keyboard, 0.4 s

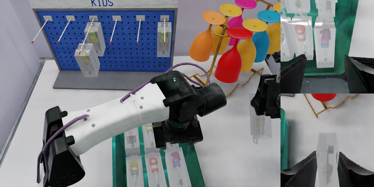R 303 479 371, -6 54 84, 100 1 6, 29. L 75 574 306, 1 95 32, 99 -6 12, 68. Camera 751, -3 76 65, 100 4 0

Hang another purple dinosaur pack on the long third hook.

R> a1 r1 w1 x14 L> d7 f8 s5 k2 x1
